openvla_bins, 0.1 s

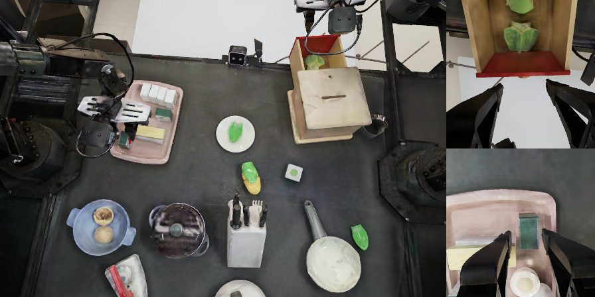R -238 -29 740, -5 60 80, -99 -14 4, 32. L 237 -296 747, 5 36 93, -99 11 2, 48. Camera 748, 2 -29 -96

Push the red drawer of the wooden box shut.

129 127 126 128 128 128 116 128 133 139 125 128 128 163
